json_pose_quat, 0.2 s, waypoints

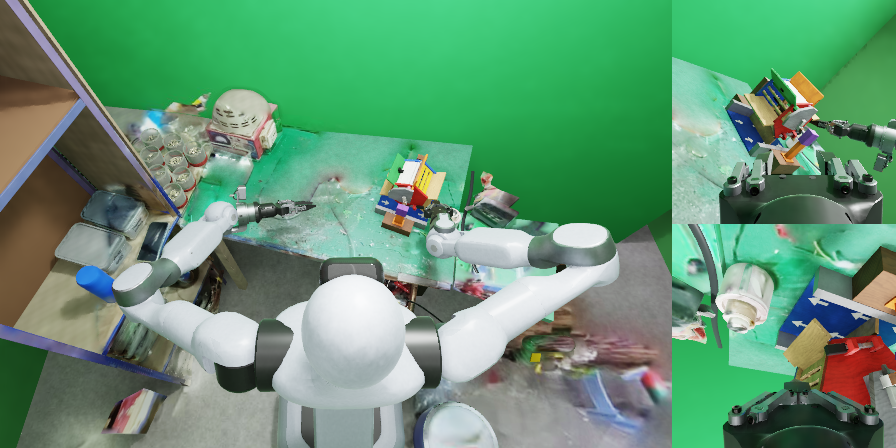R 562 -342 136, 81 -16 -56, 8 98 -16, 0. L 532 90 171, 22 -97 -14, -67 -25 70, 49. Camera -128 30 1247, 48 -2 -88, -2 -100 1
{"right": {"position": [0.562, -0.342, 0.136], "rotation": [0.461, 0.000, 0.883, -0.088], "gripper": 0.000}, "left": {"position": [0.532, 0.090, 0.171], "rotation": [0.574, 0.726, -0.210, 0.316], "gripper": 0.049}}

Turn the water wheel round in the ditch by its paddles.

{"right": {"position": [0.569, -0.331, 0.169], "rotation": [0.464, 0.007, 0.881, -0.087]}, "left": {"gripper": 0.050}}
